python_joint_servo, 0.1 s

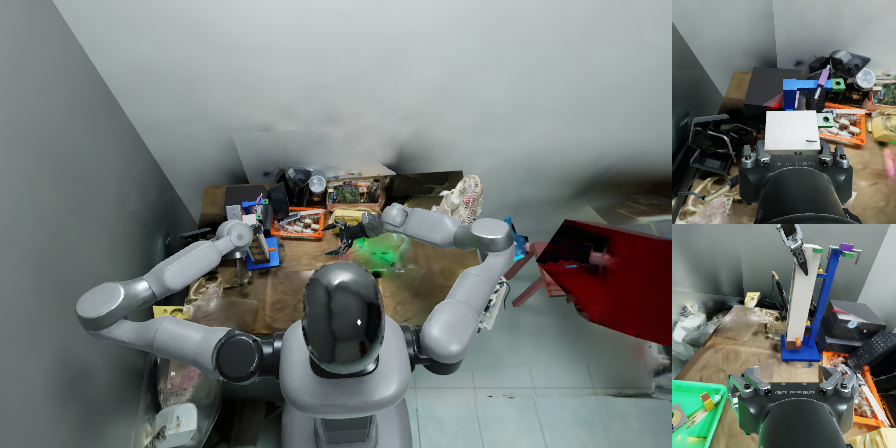R joints 8 54 -81 80 55 11 -34, 481 44 184, 2 87 -50, 99 3 10, 92. L joints 151 16 -100 -120 -131 22 -58, 507 295 275, 56 5 -83, 8 -100 0, 65. Camera -193 9 1502, 49 -1 -87, -6 -100 -2
right.servo_j([0.144, 0.939, -1.409, 1.394, 0.969, 0.186, -0.597])
right.gripper.move(0.092)
left.servo_j([2.637, 0.280, -1.750, -2.091, -2.286, 0.378, -1.006])
left.gripper.move(0.065)

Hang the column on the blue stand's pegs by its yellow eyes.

left.servo_j([2.637, 0.280, -1.750, -2.091, -2.285, 0.380, -1.005])
left.gripper.move(0.031)
